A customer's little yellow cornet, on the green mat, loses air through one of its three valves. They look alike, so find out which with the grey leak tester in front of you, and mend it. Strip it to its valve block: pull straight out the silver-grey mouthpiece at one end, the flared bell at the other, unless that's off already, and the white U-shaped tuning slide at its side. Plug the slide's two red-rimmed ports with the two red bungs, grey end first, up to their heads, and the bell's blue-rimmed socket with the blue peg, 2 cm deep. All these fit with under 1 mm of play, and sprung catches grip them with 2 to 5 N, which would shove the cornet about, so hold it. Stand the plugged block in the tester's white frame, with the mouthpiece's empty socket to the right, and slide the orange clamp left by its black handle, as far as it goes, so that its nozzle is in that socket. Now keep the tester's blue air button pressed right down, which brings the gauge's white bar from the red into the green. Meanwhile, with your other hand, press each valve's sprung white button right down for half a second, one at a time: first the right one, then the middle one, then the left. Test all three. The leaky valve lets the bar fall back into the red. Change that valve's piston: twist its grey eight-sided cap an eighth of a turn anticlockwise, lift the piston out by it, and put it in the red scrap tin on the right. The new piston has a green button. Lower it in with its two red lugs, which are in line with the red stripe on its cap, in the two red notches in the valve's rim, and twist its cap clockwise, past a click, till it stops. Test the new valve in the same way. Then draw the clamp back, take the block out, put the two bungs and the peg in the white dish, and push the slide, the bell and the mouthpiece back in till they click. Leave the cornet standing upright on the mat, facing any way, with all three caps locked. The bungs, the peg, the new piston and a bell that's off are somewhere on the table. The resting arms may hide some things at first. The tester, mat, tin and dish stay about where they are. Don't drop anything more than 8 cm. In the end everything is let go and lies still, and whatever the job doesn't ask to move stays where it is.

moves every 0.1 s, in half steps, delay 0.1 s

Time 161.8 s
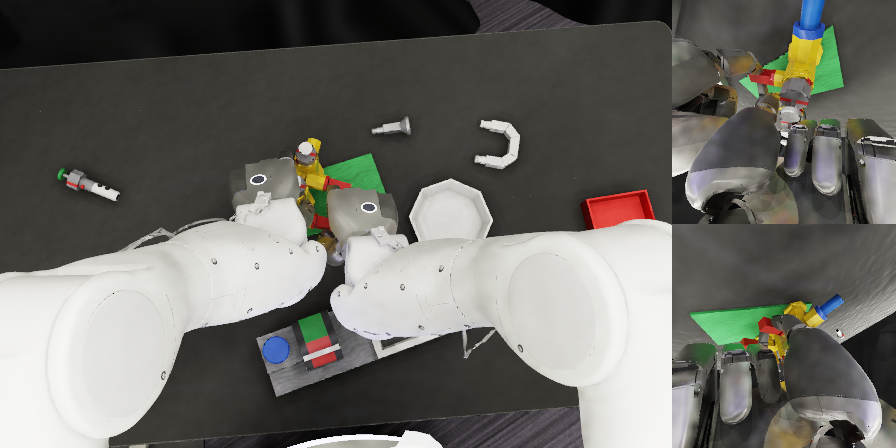C576 R500722310473596508469499405013e552610268 L487716319512599510448498585029e458606257

R500500500 L506498499
L506498499
L506500499
L506500499
R500500500500500500517 L506500499
R502500498500500500517 L506500499
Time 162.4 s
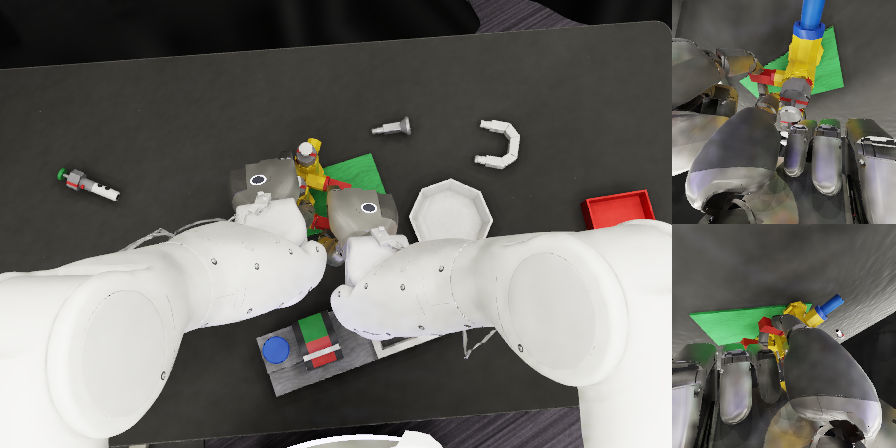C576 R501722310472596508470499405013e552610268 L487716319512599510448498585029e458606257

R502498500500500500511 L506500499
hold
R506480499
R512458495
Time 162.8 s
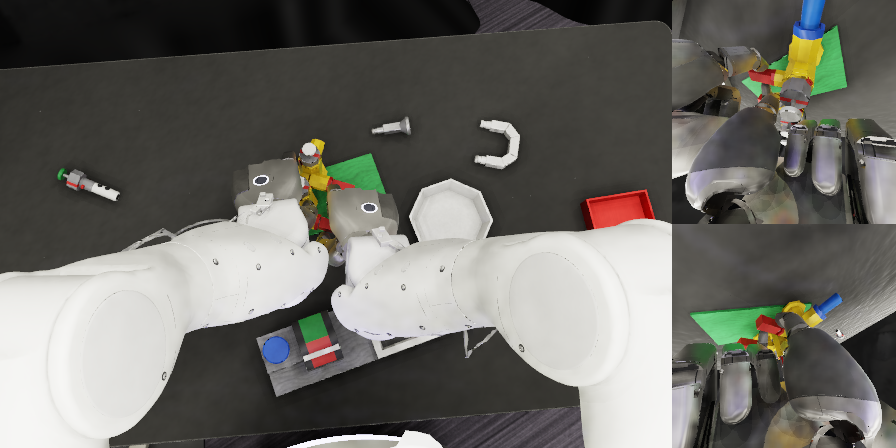C576 R501720309472596508470499405023e553608268 L488716319513599510448498586029e458606257

R512450497
R512452499
R508474501
R502494500
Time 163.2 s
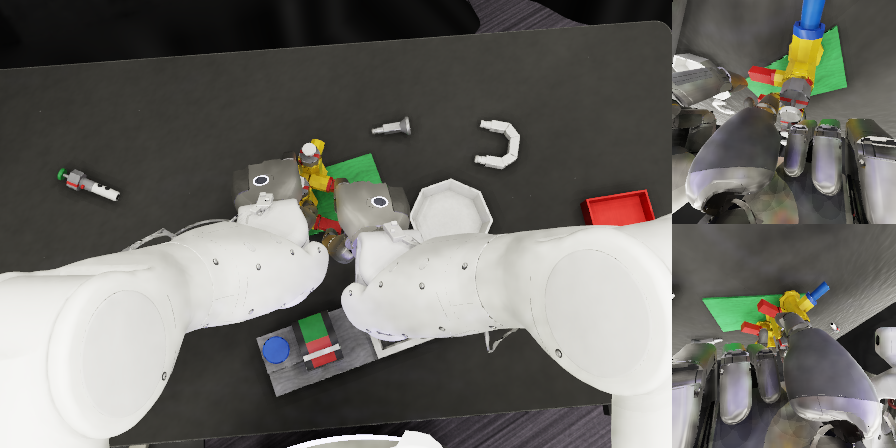C576 R503711309472596508470500405023e556601267 L488716318513599510448498586029e458606257

hold
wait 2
R507496509502496500500e506498501
R525484530506486499500e528490500
R552472549508474497500e554480499
